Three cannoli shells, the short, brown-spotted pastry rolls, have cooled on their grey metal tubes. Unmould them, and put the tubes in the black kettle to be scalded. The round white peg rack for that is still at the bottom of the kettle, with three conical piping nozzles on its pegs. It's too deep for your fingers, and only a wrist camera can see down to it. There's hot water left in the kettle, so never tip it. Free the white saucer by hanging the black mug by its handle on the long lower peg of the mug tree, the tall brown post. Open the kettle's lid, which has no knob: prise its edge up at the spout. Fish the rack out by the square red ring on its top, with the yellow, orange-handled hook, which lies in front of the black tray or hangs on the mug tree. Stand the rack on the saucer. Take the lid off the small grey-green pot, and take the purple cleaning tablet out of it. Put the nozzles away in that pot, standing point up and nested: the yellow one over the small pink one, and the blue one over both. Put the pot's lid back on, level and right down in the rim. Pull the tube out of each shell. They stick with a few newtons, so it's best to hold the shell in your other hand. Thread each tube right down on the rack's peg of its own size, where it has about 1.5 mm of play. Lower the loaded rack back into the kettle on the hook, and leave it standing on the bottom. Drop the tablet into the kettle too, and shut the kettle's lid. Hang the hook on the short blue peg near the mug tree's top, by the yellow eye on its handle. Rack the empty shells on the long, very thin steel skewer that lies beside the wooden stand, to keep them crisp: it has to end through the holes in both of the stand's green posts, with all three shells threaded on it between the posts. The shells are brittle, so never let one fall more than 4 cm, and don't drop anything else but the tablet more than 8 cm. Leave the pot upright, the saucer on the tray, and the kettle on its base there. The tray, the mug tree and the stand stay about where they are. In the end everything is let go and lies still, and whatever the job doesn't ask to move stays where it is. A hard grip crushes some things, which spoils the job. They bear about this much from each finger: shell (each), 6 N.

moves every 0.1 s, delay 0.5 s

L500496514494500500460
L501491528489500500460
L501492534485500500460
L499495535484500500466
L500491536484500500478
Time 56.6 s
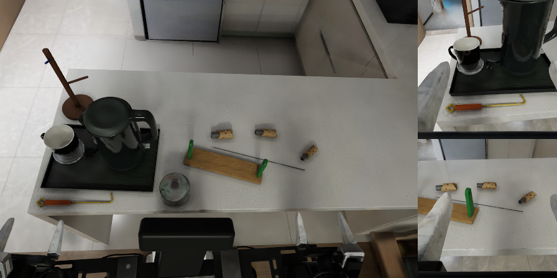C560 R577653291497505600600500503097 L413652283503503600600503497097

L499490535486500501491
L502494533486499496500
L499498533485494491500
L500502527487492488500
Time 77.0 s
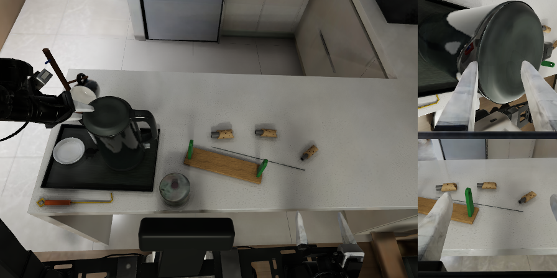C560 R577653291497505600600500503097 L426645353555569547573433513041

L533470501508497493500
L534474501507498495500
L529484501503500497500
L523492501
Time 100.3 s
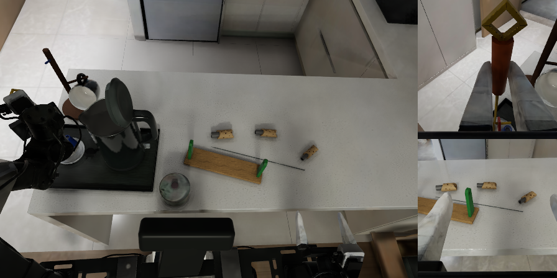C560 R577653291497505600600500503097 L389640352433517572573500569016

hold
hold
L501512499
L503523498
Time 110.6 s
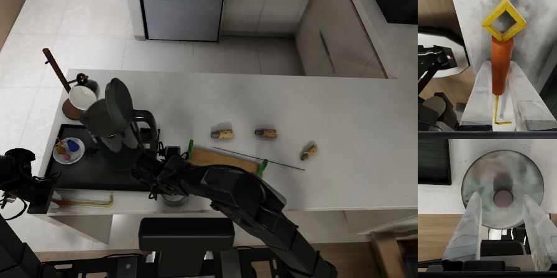C560 R484691319497595531600502505038 L395712308517598500502500600016

hold
hold
hold
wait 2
R500500500500500500471 L500500500500500500521
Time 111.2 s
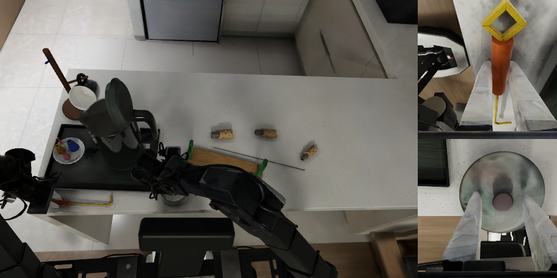C560 R485692320497595531600501505038 L395712308517598500502500600016

R500500500500500500471 L500500500500500500521
R500500500500500500483 L500500500500500500516
R500500500500500500489
R500500500500500500489
R500500500500500500489
hold
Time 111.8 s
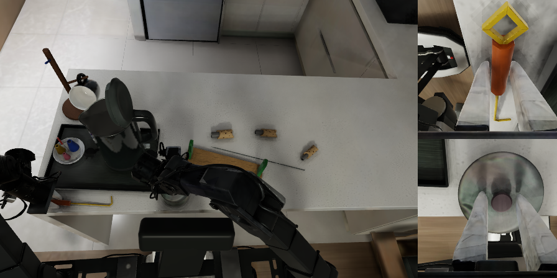C560 R485692320497595530600501505021 L395712308517598500502500600033

R500491500 L500499500
R500482500501500501490
R505482500 L498489501
R507482500501500501490 L497480501501500501500
R518489501 L502476500502502502500
R526496502 L510477497502504502500
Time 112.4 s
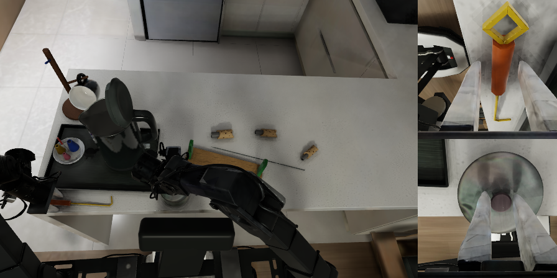C560 R485692320498595530600501505021 L395712308517598500502500600035

R530499502 L521479491502507502500
R527499502 L527479488503509503500
R522499501 L527481487502509503500
R522499501 L528482488502510502500
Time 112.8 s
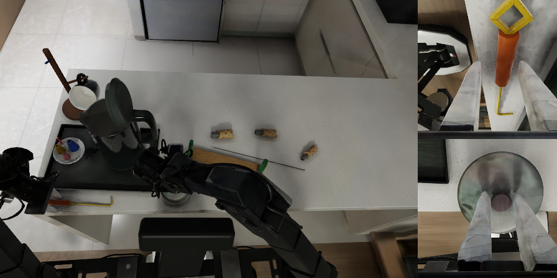C560 R488687320497595531600501506021 L395707307517599499503500600035

R522500501 L530482489502511503500
R524500501 L533482488503512503500
R515499501 L522488493502509502500
R515499501 L523491495502509502500
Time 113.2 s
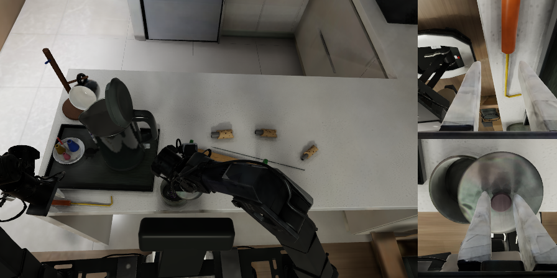C560 R499688320498595530600500505021 L403699303513599500512498599035

R518500502 L529491497503510503500
R524500502 L538488497504514503500
R516499501 L524491498503510501500
R515499501 L525494500502510502500
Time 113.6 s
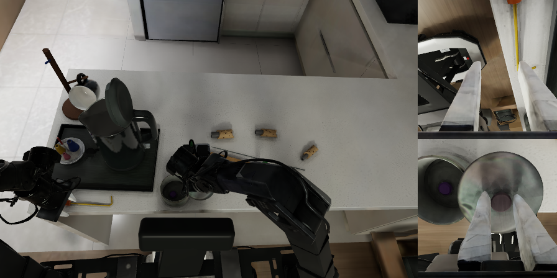C560 R507689321498595530600500505021 L414693300510600502526496596035

R518500501 L531495500502511503500
R524500502 L539495501503514503500
R524500502 L539496501503514503500
R523500502 L540497502502515503500
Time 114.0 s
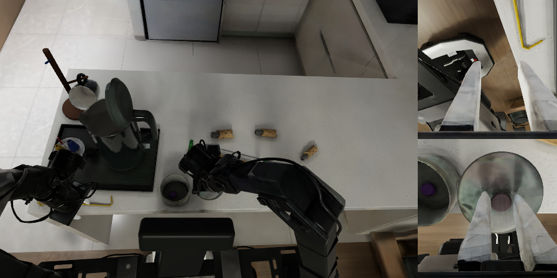C560 R514689321498595530600500505021 L425690298506600503538495592035

R522501501 L539498502502514503500
R520502502 L539499504503513503500
R519502502 L539499504503514504500
R518502502 L539499505503514503500
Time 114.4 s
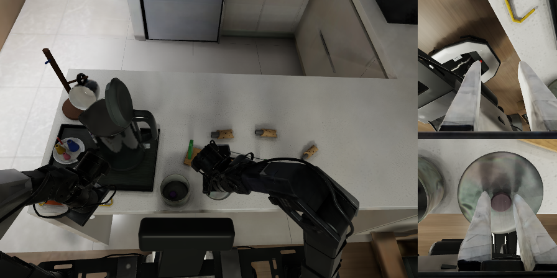C560 R521690322498595530600501506021 L436689298502600505551494586035

R515504501 L539500507502513503500
R513505501 L539500509502514503500
R511506501 L539501509503514503500
R509508501 L538502512503513503500
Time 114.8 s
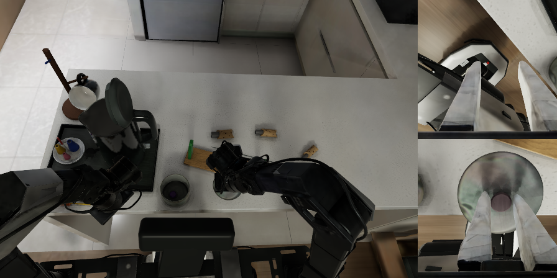C560 R529691322498595530600501506021 L450688300498600509566495575035

R505511501 L538503515502513503500
R504512500 L535504516502511503500
R503509499 L524503511502507502500
R502508499 L520502509501506502500
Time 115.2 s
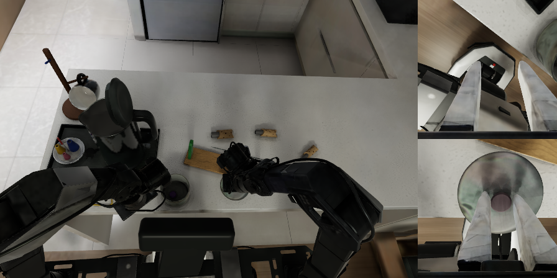C560 R534693323498595530600501505021 L464689303495599513578496562035

R500507500 L518502509501506502500
R500507501 L519502510502505501500
R500506500 L514503507501504501500
R500505500 L512501506501504500500
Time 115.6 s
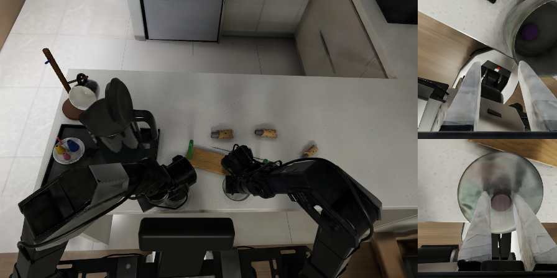C560 R536697323498595531600501505021 L476690309493598516587498550035

R500503501 L510500505501503500500
R500503501 L509500504501503500500
R500503501 L508501504500503501500
R500503500 L508501504500503501500
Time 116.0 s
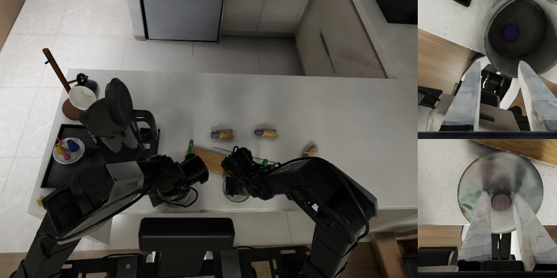C560 R536699323497595531600501505021 L482691312492598518590500544035

R500503500 L508501504
L506500502
L503499501
hold
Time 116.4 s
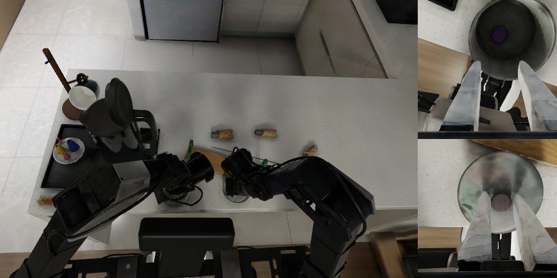C560 R536701323497595531600501505021 L485691314492598519592500540035

hold
hold
L499502503494500500494
L497505506487500501493
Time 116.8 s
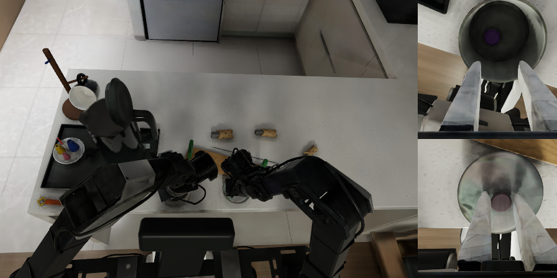C560 R536702323497595531600501505021 L486692315492598519592500539035

L495510510484498501500
L494514511485498501500
L496521507491498500500
L497525504497499500500
L497523500
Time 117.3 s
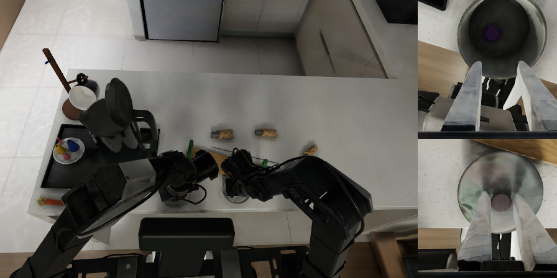C560 R536701323497595531600501505021 L487692314491599511593504537030

L496520498
L497513498
L498511499
L498510499
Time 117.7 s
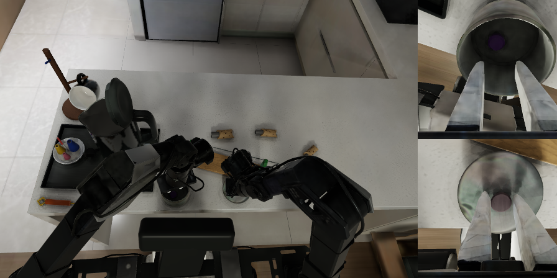C560 R536701323497595531600501505021 L485699318491600498592509538029

L498510499
L498509498
L498509499
L498509499
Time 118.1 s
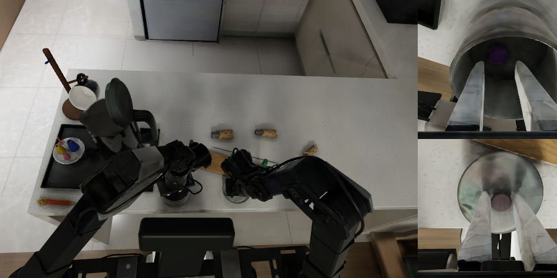C560 R536701323497595531600501505021 L484705318491600498592509538029

L498508499
L498505499
L499502500
hold
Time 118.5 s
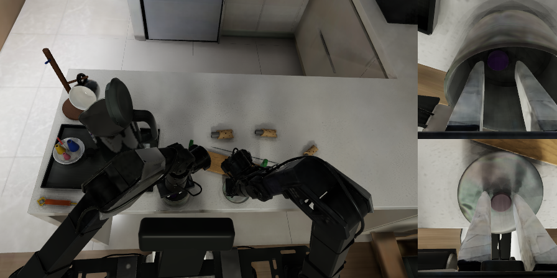C560 R536701323497595531600501505021 L484708317491600498592509538029

hold
hold
hold
L499500500499499500482
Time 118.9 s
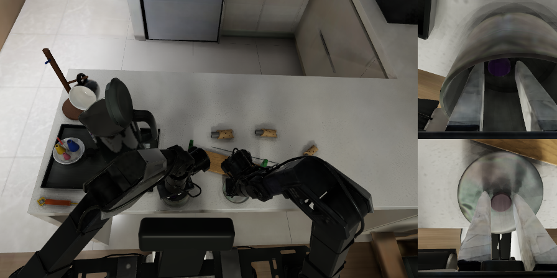C560 R536701323497595531600501505021 L484710317491600498592509537029

L499500500499499500482
L500500500499500500489
L500500500500500500491
L501500500500500500491
L500500500500500500491
L503476500
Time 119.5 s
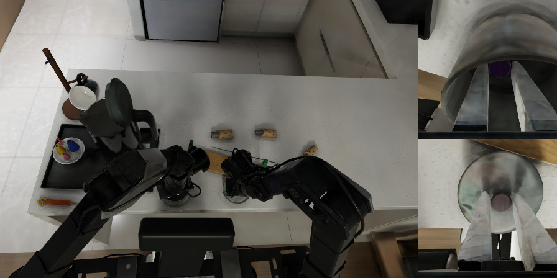C560 R536701323497595531600501505021 L484710317491600497592510538021

L507451499
L500436501
L490434501503500497490
L470447495
L457459491
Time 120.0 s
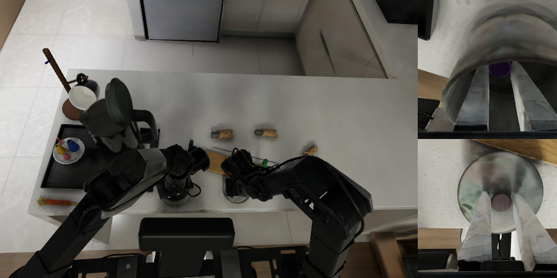C560 R536701323497595531600501505021 L483709316489599495592512537021

L456485489
L462507490
L466521489500500501490
L476515491
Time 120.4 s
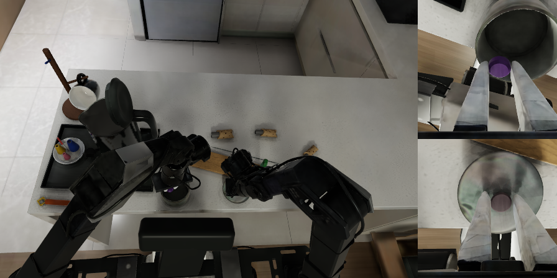C560 R536701323497595531600501505021 L480686316491600497592509537021

L482518494
L486526497
L481533494
L486522494
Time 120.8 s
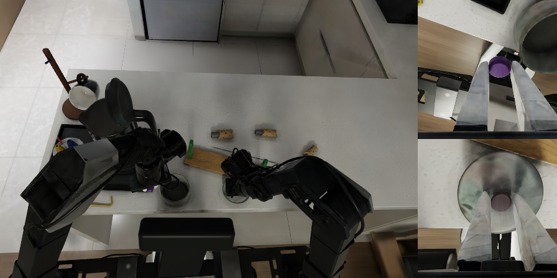C560 R536701323497595531600501505021 L465686312491600497592509538021

L493520496
L498521499
L497522499
L496520498
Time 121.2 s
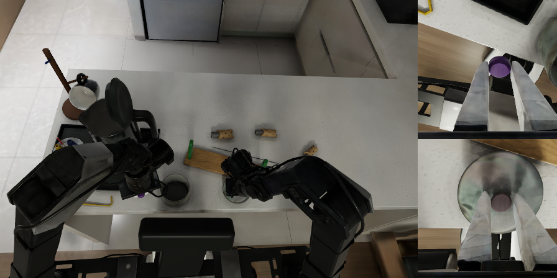C560 R536701323497595531600501505021 L459694310492600498592508538021

L497515499
L498511499
L498509499
L499508500
